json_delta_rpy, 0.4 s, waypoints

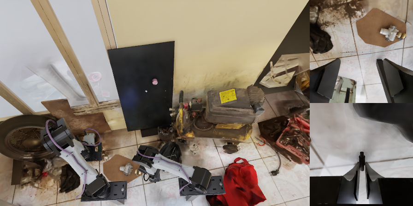R 128 -4 22, 20 -1 -98, 0 -100 2, 10. L 216 354 323, 41 -2 -91, -1 -100 1, 87. Camera -148 -25 1443, 54 -1 -84, -5 -100 -2

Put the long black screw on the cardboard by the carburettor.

{"right": {"position": {"x": 9.2, "y": 17.9, "z": 10.6}, "rotation": {"roll": 1.9, "pitch": -0.8, "yaw": 0.0}, "grip": 0.37}, "left": {"rotation": {"roll": 0.0, "pitch": -0.1, "yaw": 0.0}}}
